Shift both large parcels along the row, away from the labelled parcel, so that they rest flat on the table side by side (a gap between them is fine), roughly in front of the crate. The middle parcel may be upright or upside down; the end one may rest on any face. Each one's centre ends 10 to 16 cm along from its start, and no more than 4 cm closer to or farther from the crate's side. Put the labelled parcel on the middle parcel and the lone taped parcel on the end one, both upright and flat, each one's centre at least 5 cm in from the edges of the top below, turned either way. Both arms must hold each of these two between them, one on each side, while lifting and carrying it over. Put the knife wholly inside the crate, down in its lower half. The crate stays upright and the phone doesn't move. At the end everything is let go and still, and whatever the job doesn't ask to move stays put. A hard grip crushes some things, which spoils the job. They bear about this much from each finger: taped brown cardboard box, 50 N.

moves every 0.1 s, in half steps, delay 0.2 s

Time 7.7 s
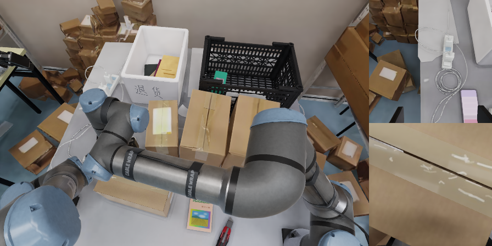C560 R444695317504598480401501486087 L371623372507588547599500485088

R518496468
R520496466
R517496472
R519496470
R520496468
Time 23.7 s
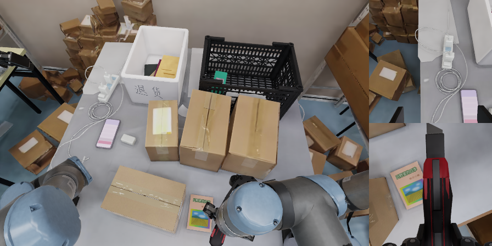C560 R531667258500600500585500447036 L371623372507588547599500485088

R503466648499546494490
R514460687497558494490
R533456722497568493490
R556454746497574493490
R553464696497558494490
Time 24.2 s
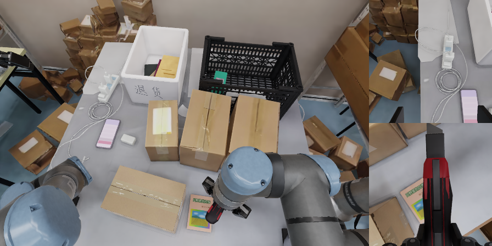C560 R531663274502600500574498433036 L371623372507588547599500485088

R572466702495560495490
R593468704495560495490
R617468714495564495490
R635470713495566495490
R642476695495560497490
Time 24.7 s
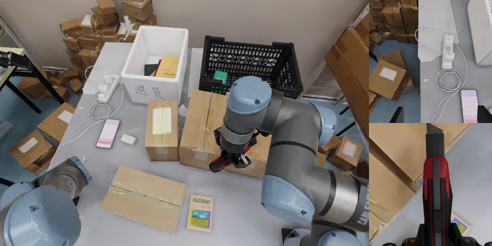C560 R542656310504600496544495411036 L371623372507588547599500485088

R632480663495552497490
R606488619496538499490
R573492576496526499490
R545496543498514498490
R522498522498508498490
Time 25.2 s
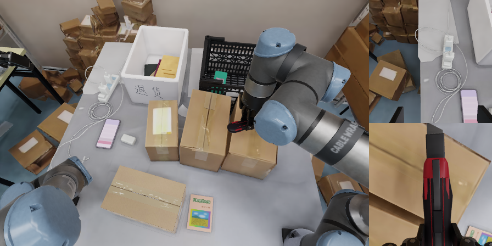C560 R559653334504600493520492402035 L371623372507588547599500485088

R512500510
R505500505
hold
hold
hold
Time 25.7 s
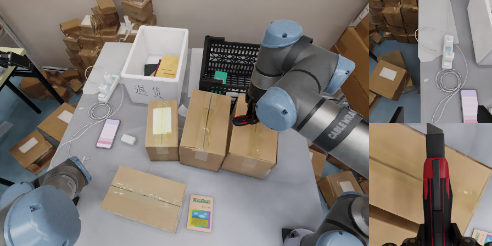C560 R563653338505600492515491402035 L371623372507588547599500485088

hold
R499498504
R496492523500502500490
R493482550500504500490
R489470585500508500490
R490462622500512500490
R494456656500514500490
R502458687498516500490
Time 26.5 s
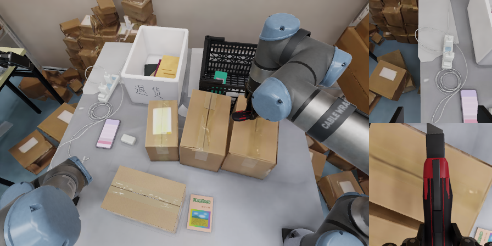C560 R562651343505600491513491401035 L371623372507588547599500485088

R515464711498518500490
R532474728498520500490
R550486737498522500490
R569502739498522500490
R588516732498522500490
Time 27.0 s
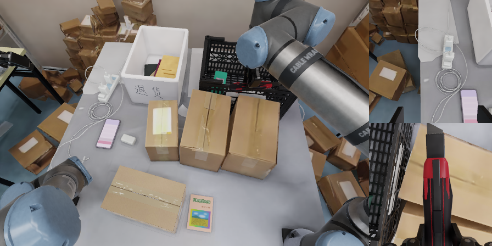C560 R563645371504599490504490401035 L371623372507588547599500485088

R602530717498522500490
R610540697498520500490
R614546672498518500490
R606546643498516500490
R592542613498512500490
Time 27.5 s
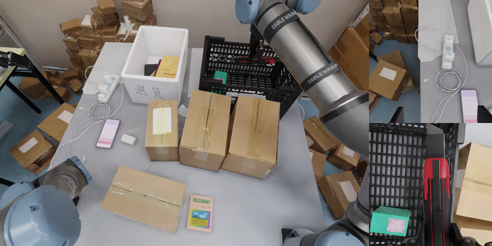C560 R575647405502599489493489401035 L371623372507588547599500485088

R572534580498510500490
R546522550
R527514527
R513508514
R505504507
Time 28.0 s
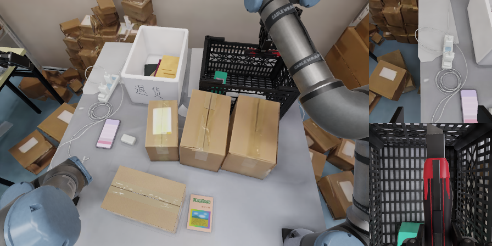C560 R588652422501599488486488402035 L371623372507588547599500485088

R502502502
hold
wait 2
R499514504
R494552513
R492608524
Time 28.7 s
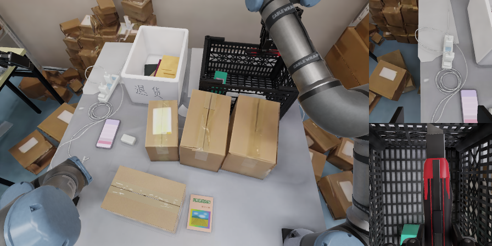C560 R589653423501599487486488402035 L371623372507588547599500485088

R489674530
R491732528
R493772518
R498718509
R502724491
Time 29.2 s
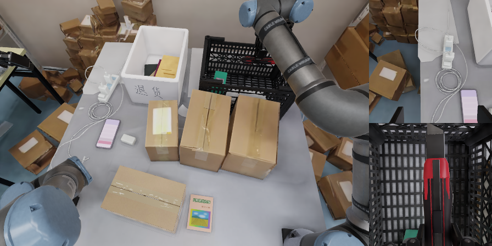C560 R588672426501599488486488402035 L371623372507588547599500485088

R506714477
R508704468
R508668468
R507616474
R505570483
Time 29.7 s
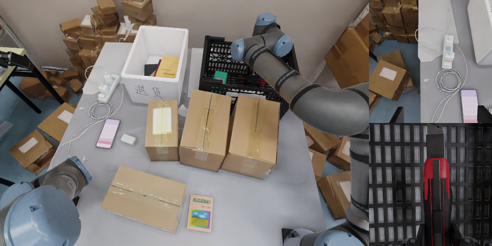C560 R589705425501599488486488402035 L371623372507588547599500485088

R502536489
R501518494
R500508498
hold
R498496502
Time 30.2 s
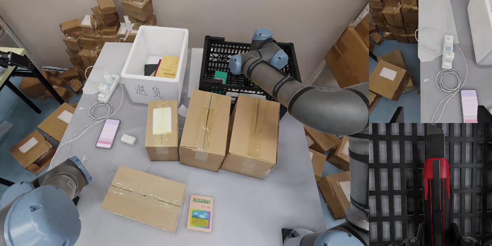C560 R590718423501599487486488402035 L371623372507588547599500485088

R498494502
R498492502
R498492502
R500494502
hold
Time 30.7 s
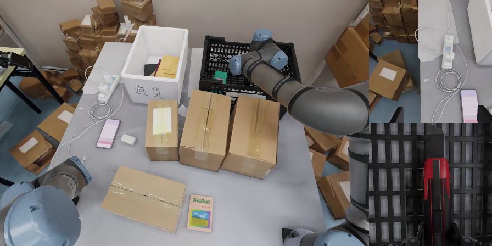C560 R589718423501599487486488402035 L371623372507588547599500485088

hold
R500504500
R500508500
R500512500
R500516500
R502518498
R502518498
